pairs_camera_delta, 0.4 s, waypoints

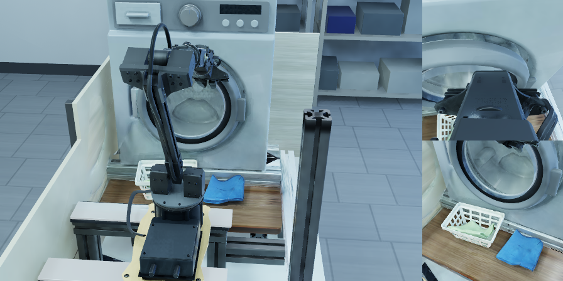R -5 -135 1184, 15 18 97, 98 12 -17, 11. Camera 741, 0 -88 -48

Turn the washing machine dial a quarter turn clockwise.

position x=-2 y=-19 z=-28 rotation rx=+7.4 ry=+1.5 rz=-2.0 grip=+41
